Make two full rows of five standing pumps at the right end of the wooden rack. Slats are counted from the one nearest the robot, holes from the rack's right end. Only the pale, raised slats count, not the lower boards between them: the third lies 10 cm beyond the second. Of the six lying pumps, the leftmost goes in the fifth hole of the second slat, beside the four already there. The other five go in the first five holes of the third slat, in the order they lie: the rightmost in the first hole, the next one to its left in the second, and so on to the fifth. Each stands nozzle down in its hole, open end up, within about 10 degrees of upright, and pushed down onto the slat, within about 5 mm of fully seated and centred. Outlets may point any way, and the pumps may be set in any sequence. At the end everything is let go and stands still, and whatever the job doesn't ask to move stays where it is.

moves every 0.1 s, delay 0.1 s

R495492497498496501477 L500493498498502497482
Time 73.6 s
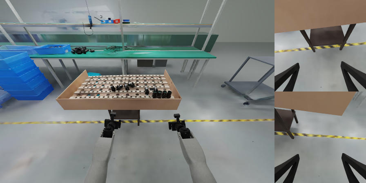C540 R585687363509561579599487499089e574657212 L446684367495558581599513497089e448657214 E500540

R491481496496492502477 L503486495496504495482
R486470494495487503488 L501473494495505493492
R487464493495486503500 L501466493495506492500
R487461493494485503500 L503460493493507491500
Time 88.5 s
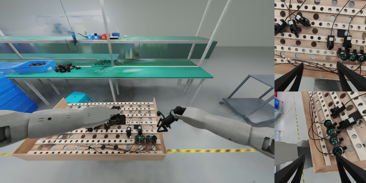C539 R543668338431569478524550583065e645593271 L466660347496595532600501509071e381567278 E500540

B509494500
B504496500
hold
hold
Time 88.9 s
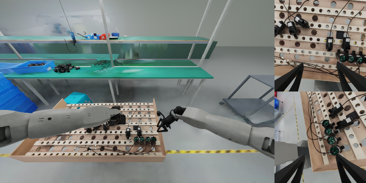C539 R538668338431569478524550583065e640594272 L462660348496595532600501509071e376568280 E500540

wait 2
L506505500
L512510501
L520518500501501500500
L524522499
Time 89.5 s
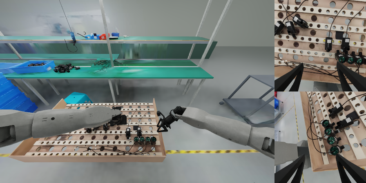C539 R538668338431569478524550583065e640594272 L464662349496594532600502509071e379569282 E500540

L527525498501502500500
L528525499
L528525500501502500500e521525510
L527524500502502500500e521526508
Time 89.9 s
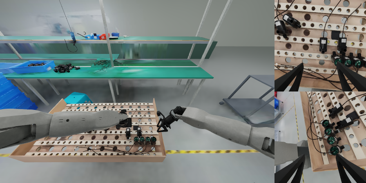C539 R538668338431569478524550583065e640594272 L474672349496594535600502507071e386576287 E500540

L526527497
L525528495
L527525499501501500500
L528524500e523526504
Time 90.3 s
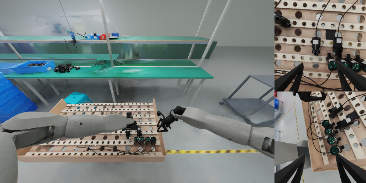C539 R538668338431569478524550583065e640594272 L483681350496593536600502507071e394585290 E500540

L528525499501502500500e523529501
L526528496501501500500
L525528496
L525527499501501500500
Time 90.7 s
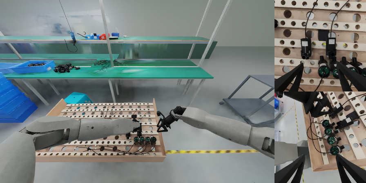C539 R538668338431569478524550583065e640594272 L493691350496592539600502506071e403594292 E500540

L524526503e523535491
L521525503501502500500e520539485
L513523497e514534482
L505527494
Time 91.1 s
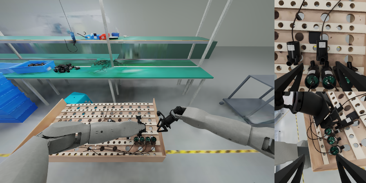C539 R538668338431569478524550583065e640594272 L502698354498590543600500504071e411604291 E500540

L504523495
L504516502e510516492
L506509506e509515491
L504507502
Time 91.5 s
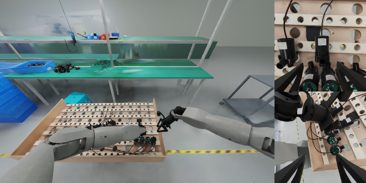C539 R538668338431569478524550583065e640594272 L503706353497591541600502504071e415612287 E500540

L501511496
L500510497
L500507501
L501506502e504509493
